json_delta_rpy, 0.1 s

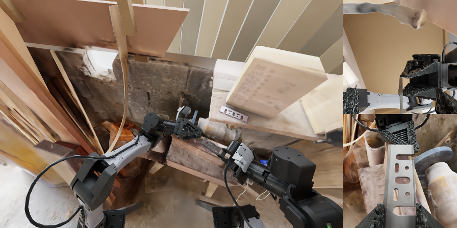R 220 -195 302, 61 53 -59, 74 -64 18, 28. L 308 -121 284, -30 -94 13, -15 18 97, 67. Camera 110 -3 785, 50 -2 -87, -2 -100 1

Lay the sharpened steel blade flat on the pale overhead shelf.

{"right": {"position": {"x": -4.7, "y": -1.6, "z": 14.1}, "rotation": {"roll": 2.2, "pitch": 0.5, "yaw": 0.0}, "grip": 0.00}, "left": {"position": {"x": 6.4, "y": 6.2, "z": 0.9}, "rotation": {"roll": -0.1, "pitch": 0.0, "yaw": 1.0}, "grip": 0.72}}
